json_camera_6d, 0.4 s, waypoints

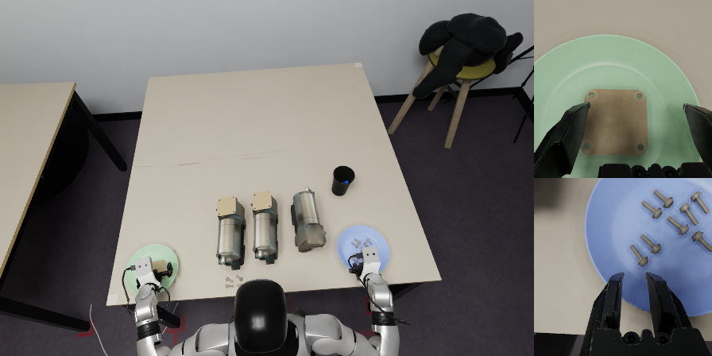R 314 300 1119, -6 -13 99, 100 -7 5, 19. L -383 311 1135, -12 -33 94, 98 -21 5, 81. Camera 1174, -2 -52 -85
{"right": {"position": [0.314, 0.300, 1.119], "rotation": [-0.065, -0.989, -0.133, 0.996, -0.072, 0.047], "gripper": 0.019}, "left": {"position": [-0.383, 0.311, 1.135], "rotation": [-0.181, -0.920, -0.347, 0.976, -0.212, 0.054], "gripper": 0.081}}

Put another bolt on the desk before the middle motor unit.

{"right": {"position": [0.323, 0.304, 1.127], "rotation": [-0.058, -0.988, -0.142, 0.998, -0.063, 0.029], "gripper": 0.021}, "left": {"position": [-0.397, 0.328, 1.137], "rotation": [-0.178, -0.921, -0.347, 0.969, -0.225, 0.101], "gripper": 0.082}}
